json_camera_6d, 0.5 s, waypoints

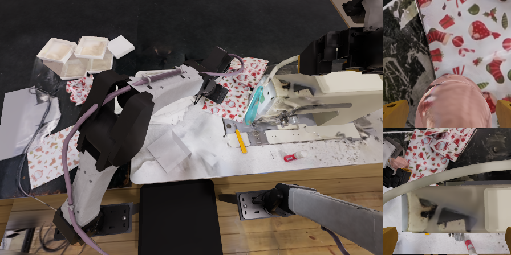R 286 -132 336, -8 -9 99, 100 -5 8, 94. L 77 -150 643, 24 -9 97, 85 51 -16, 77. Camera 568, 4 -38 -92
{"right": {"position": [0.286, -0.132, 0.336], "rotation": [-0.044, -0.994, -0.096, 0.996, -0.052, 0.076], "gripper": 0.094}, "left": {"position": [0.077, -0.150, 0.643], "rotation": [0.477, -0.856, -0.200, 0.845, 0.509, -0.161], "gripper": 0.077}}

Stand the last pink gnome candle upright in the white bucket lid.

{"right": {"position": [0.286, -0.132, 0.336], "rotation": [-0.044, -0.994, -0.097, 0.996, -0.052, 0.075], "gripper": 0.094}, "left": {"position": [0.078, -0.155, 0.643], "rotation": [0.470, -0.855, -0.219, 0.847, 0.506, -0.162], "gripper": 0.077}}
